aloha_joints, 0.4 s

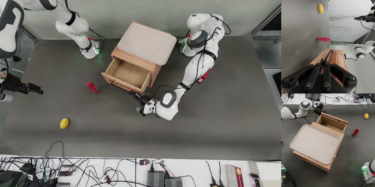R joints -5 65 -41 -61 -40 107 17, 547 -571 231, -51 -82 -25, -9 -24 97, 12. Camera 841 -464 1046, -34 -4 -94, -1 100 -4
[-0.094, 1.135, -0.722, -1.059, -0.702, 1.860, 0.301, 0.14]

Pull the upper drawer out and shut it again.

[0.028, 0.978, -0.760, -1.384, -0.759, 1.920, 0.402, 0.00]
